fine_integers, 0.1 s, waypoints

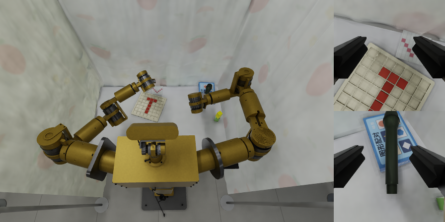R 485 -316 135, 65 -29 -70, -40 -92 1, 67. L 614 110 127, 46 5 -89, 21 -98 5, 67. Camera -200 -48 1248, 46 0 -89, -1 -100 -1
48456,-31619,13518,26947,-5620,11323,6686,61403,11042,12714,30300,3380,7449,6750

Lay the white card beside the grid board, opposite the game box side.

48443,-31642,13509,26884,-5581,11476,6822,62617,10410,9788,30320,2394,7980,6776
